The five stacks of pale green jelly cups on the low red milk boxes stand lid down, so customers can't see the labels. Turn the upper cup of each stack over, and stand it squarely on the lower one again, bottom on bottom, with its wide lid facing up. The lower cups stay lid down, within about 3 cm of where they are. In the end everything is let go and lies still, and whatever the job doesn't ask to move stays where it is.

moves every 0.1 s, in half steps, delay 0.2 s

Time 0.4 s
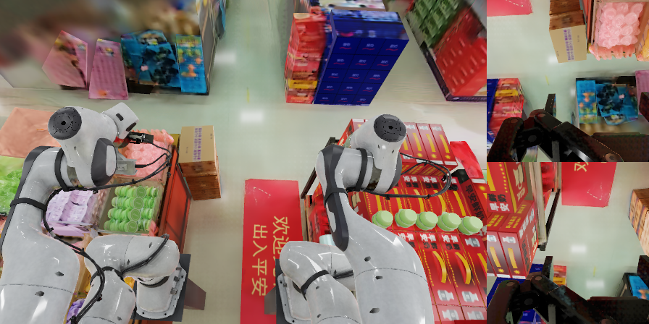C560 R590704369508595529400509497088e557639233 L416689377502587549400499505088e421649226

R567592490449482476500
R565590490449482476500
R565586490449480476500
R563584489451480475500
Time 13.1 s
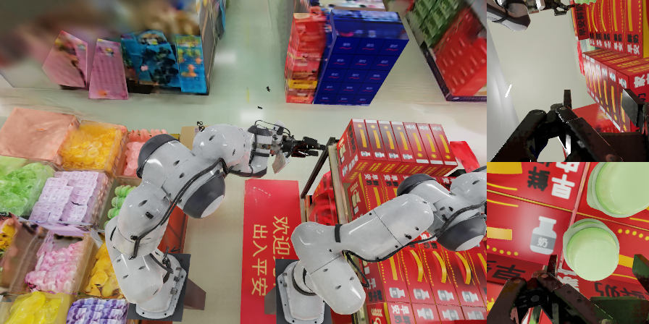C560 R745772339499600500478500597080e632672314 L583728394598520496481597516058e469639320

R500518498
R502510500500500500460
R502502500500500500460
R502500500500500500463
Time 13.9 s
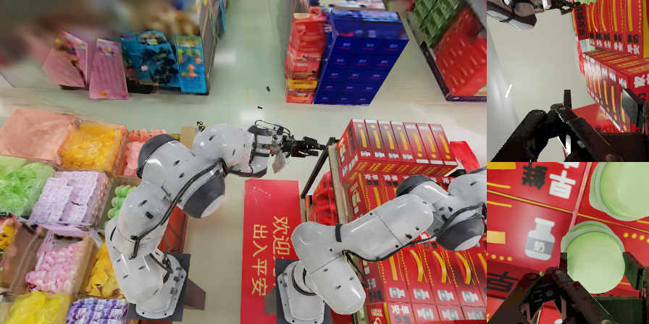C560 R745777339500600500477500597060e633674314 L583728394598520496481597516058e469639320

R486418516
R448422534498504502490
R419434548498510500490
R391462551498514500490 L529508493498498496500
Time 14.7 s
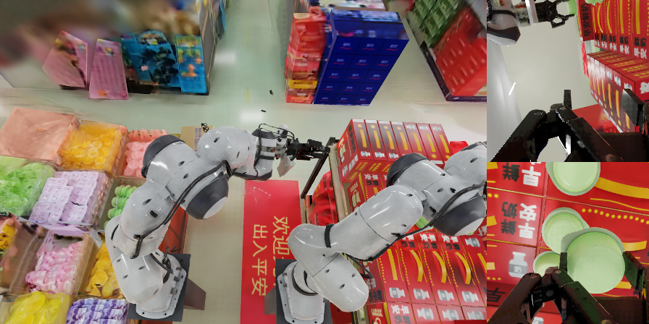C560 R722757352499600500487500599060e615650317 L590729392599515496485598514058e473642320

R380496526498510498490 L620544460495488489500
R379500520500510498490 L614544455493488489500
R377500518500510498490 L611548453493488491500
R379498514500508498490 L611550449493488493500
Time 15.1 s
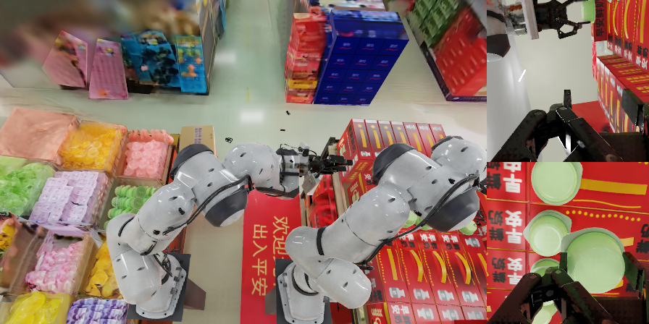C560 R694756360499600500495500600060e599636314 L617739381600505504495600507058e486656321

R379498512500508498490 L610548445491490495500
R402498507500508500490 L599544448494492497500
R424498503500506500490 L588538458496494498500
R454498499 L565526472496496498500e519564512
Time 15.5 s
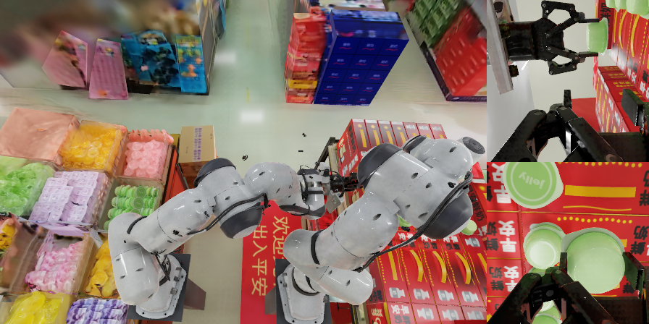C560 R669756363499600500501500600060e587628307 L638749368600501509499600502058e496671319

R466500500500504498490 L550518482e510556519
R484500498 L522508499
R496500498 L508506501
L503504492
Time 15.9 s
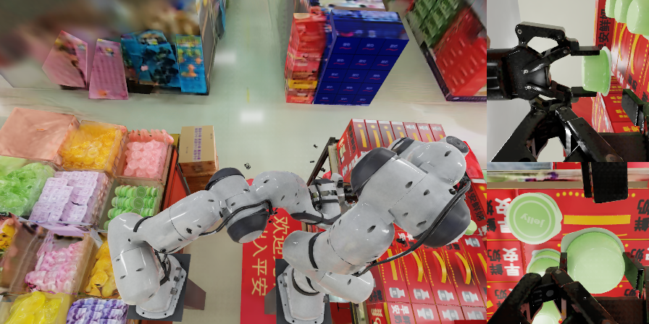C560 R662756363500600500503500600060e583625304 L648752365599500511500600500058e500681320

L502502498
hold
hold
hold
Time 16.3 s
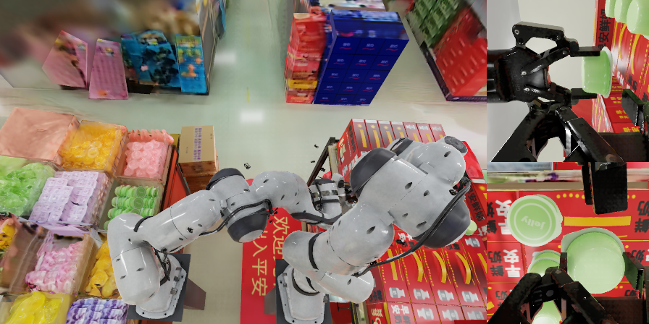C560 R662756363500600500503500600060e583625303 L648752364599500511500600500058e500682320

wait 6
R490494503 L516500498
R481490506 L534500498
R474490505 L544502497
R474496499 L540502499e507560507
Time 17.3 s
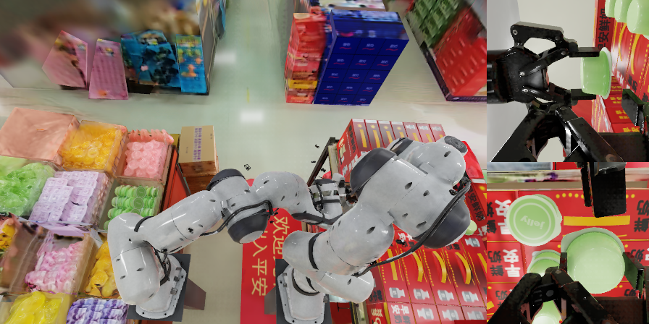C560 R660755364500600500503500600060e582625303 L651752364599500511500600500058e501685320

R481500496 L527500503e501548512
R486500500 L519498508
R492498501 L510498503500498500460
R494500501 L509500493500500500460
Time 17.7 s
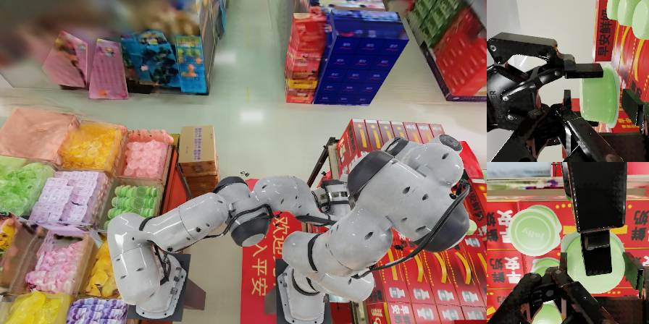C560 R657754364500600500504500600060e581624301 L657752365599500512500600500058e502694320

L502498502500500500460
L499500506502500500470e495506513
R498498498500500500528 L500502500500500500480e495506513
R498498498500498500528 L500498500500500500482
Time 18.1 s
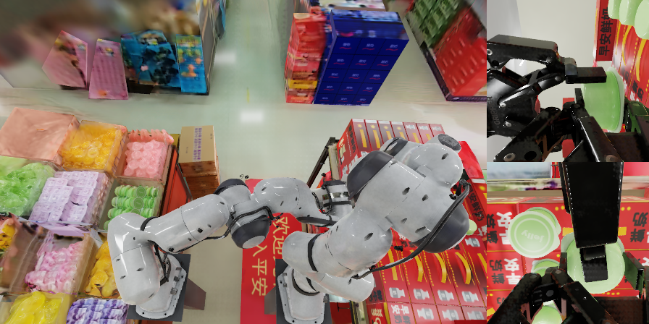C560 R656755364500600500504500600060e580624301 L658753364599500512500600500033e503697320

R498490498500500500528 L500498500500500500482
R498482498500500500519 L502498500500500500482
R500470498500500500510 L500498502481500496490
R500464498 L500498502461500494490
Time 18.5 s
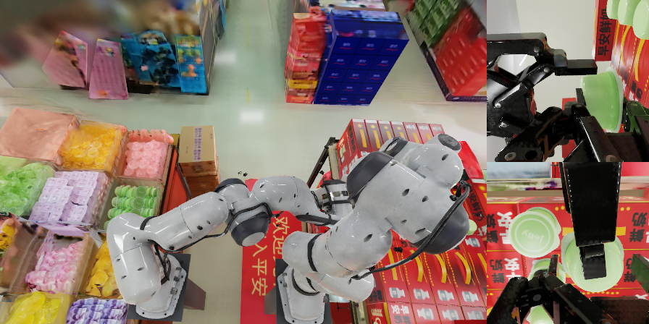C560 R656753364500600500503500600082e580624300 L658753363599501512499600500033e502697321

R500472498 L500500502424500491490
R500482498 L500498500394500488490e487516528
R502494500 L500498500386502487490e487518530
L499496506388500487490
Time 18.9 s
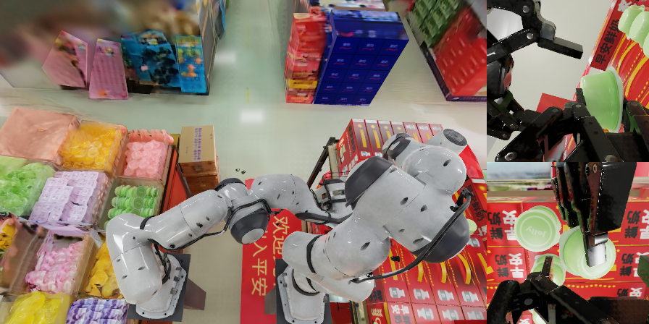C560 R656747364500600500503500600088e578623296 L658753363599500512505590458033e501698322

L500498500386502485490
L503498494386502485490
L502496500386502485490
L500496504384500487490
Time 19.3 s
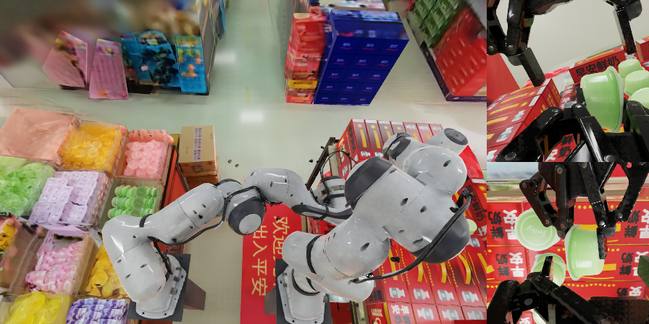C560 R656747364500600500503500600088e578623296 L658753363599500512512526404033e499701327

L502494500382500485490
L502494500382500485490
L500494502382502485490
L500494502380502486490
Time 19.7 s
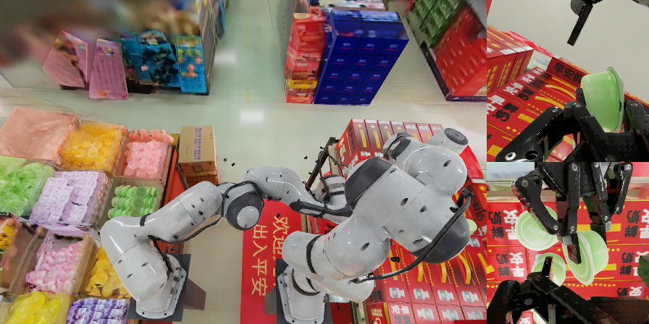C560 R656747364500600500503500600088e578623296 L658753363599501512511445417033e498704328

L500492502384500485490
L500492502390500486490
L500494504439500491490
L500494504486502498490
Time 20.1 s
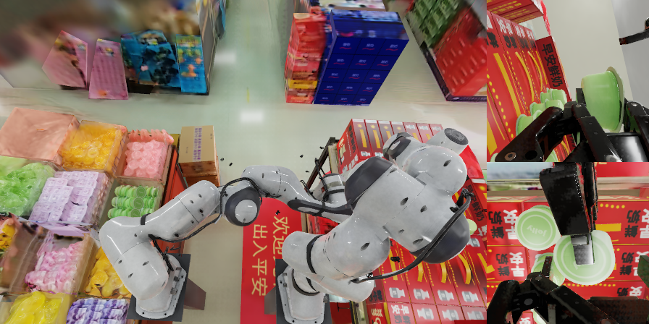C560 R656747364500600500503500600088e578623296 L658753363599501512502400494033e498706329

L502492502
L502492500
L502492502
L500494502
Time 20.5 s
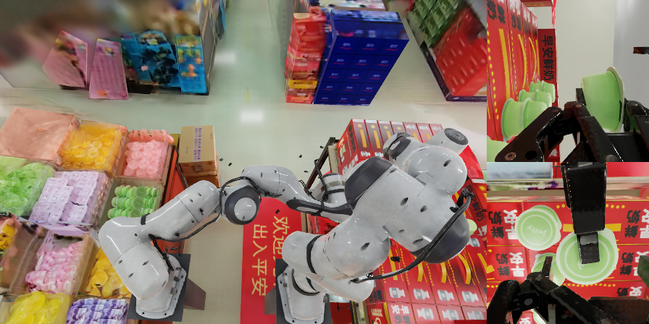C560 R656747364500600500503500600088e578623296 L658754363599501511501400500033e497707330

L500494502
hold
hold
hold
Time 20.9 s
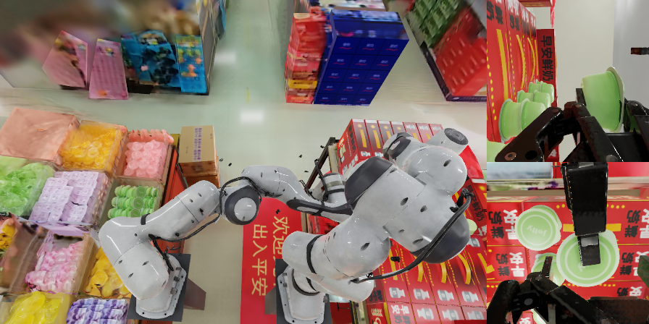C560 R656747364500600500503500600088e578623296 L658753364599501511501400500033e498707329

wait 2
R505514493
R509528487
R509536491
R502534500
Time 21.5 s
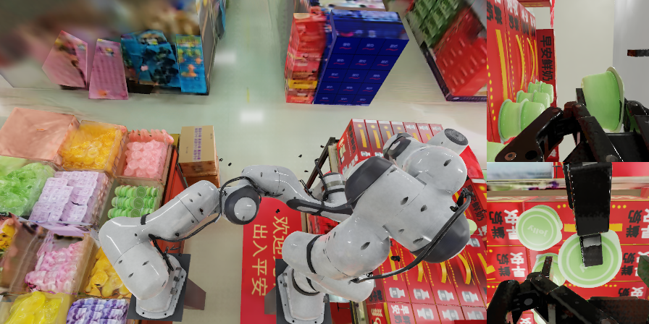C560 R657749363500600499503501600088e578623297 L658753364599501511501400500033e497707330

R498520504502500500462
R498512502502500500462
R498504502502500500465
R498502502502500500475
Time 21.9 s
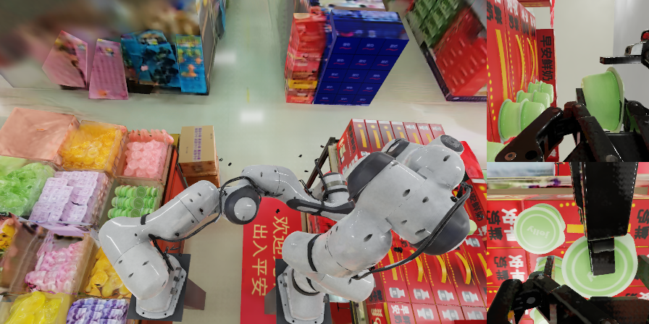C560 R657754362500600499503501600075e580624300 L658753364599501511501400500033e497707330

R498502500500500500482
R498502500500500500482
R498502500500500502482 L500500500500498498526e502488498
L500500500500498498526e504486496
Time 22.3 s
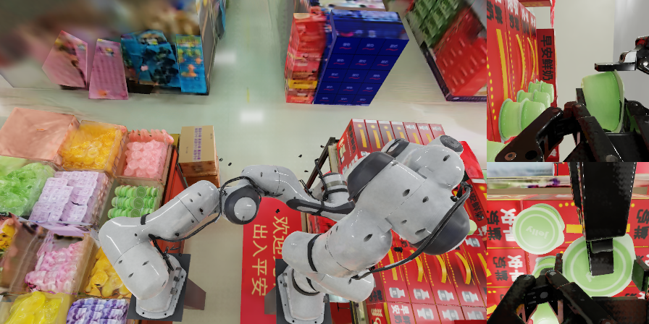C560 R657754363500600499503501600068e580624300 L658753364599501511501400500033e497706330

R516502498 L492498501500500500526
R536498500 L484504500498502502517
R568498496 L466502506498500500508
R588500492 L456502503
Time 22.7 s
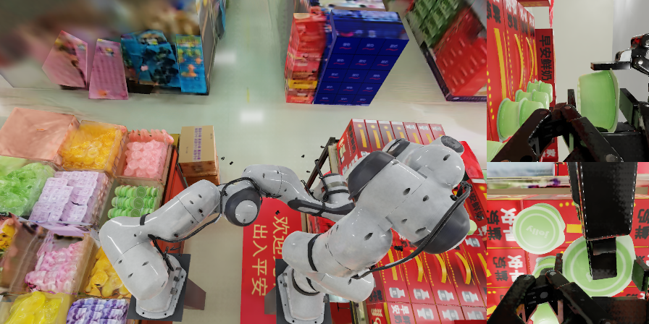C560 R660754362500600500503500600068e582625302 L657752363599501511501400500059e496703332

R615498485 L456504501
R629498481 L462506504
R636498476 L478508503
R634500475 L486508502
